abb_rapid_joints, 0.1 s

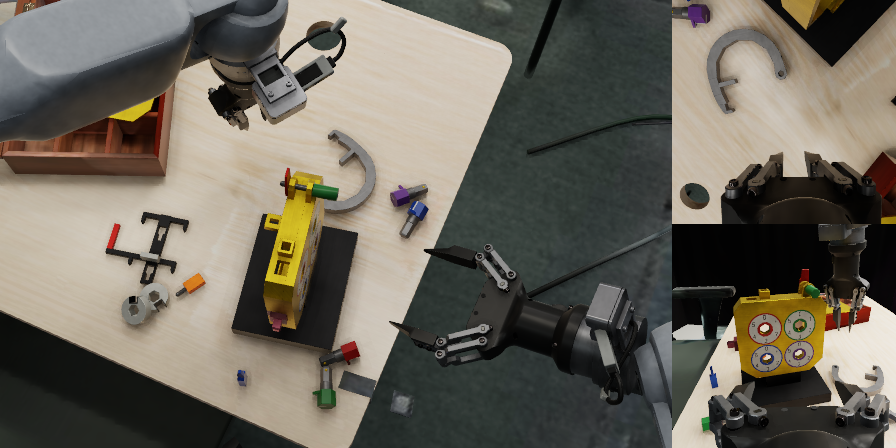R joints -40 61 -6 92 17 -14 -61, 418 81 117, 5 93 -36, 100 -5 0, 90. L joints -20 -39 69 -78 13 -3 67, 560 339 66, 12 9 -99, -82 57 -5, 25. Camera 108 33 1015, 35 15 -92, 40 -92 0
T_ROB_R: MoveAbsJ [-40.5,61.3,-6.2,91.6,16.7,-14.1,-61.5], vmax, fine, tool0;
T_ROB_R: g_MoveTo 89.8;
T_ROB_L: MoveAbsJ [-19.8,-38.7,69.2,-77.8,13.0,-3.1,67.3], vmax, fine, tool0;
T_ROB_L: g_MoveTo 24.6;

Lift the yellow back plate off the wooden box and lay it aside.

T_ROB_L: MoveAbsJ [-20.0,-37.9,68.8,-77.0,11.8,-2.7,67.8], vmax, fine, tool0;
T_ROB_L: g_MoveTo 25.8;
